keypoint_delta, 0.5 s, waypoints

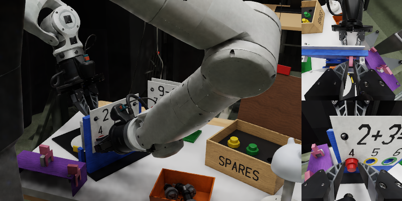R -122 518 856, -59 50 64, 73 0 68, 33. L -160 454 899, 32 89 -33, -72 0 -69, 9. Camera 611, 0 42 91, 100 0 0

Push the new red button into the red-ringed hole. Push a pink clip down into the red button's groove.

R499499500526502523477502478 L500518499507500507493500494
